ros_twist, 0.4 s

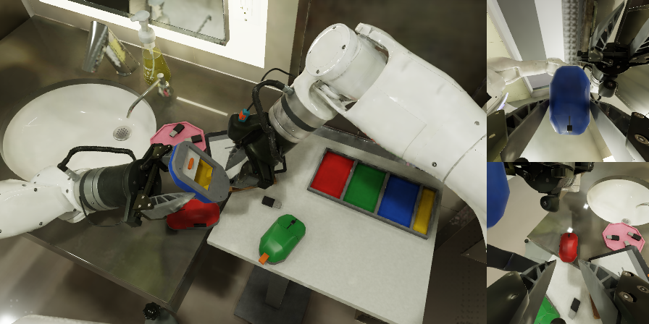R 430 19 147, -21 57 -80, 96 26 -6, 32. L 359 63 250, 0 -90 44, 100 0 0, 62. Camera 85 -56 705, 56 8 -83, 15 -99 0

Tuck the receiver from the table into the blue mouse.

right_twist: {linear: {x: 0.033, y: -0.018, z: -0.097}, angular: {x: -0.47, y: 0.08, z: -0.48}}
right_gripper: {position: 0.032}
left_twist: {linear: {x: 0.000, y: 0.000, z: 0.000}, angular: {x: 0.00, y: 0.00, z: 0.00}}
left_gripper: {position: 0.020}
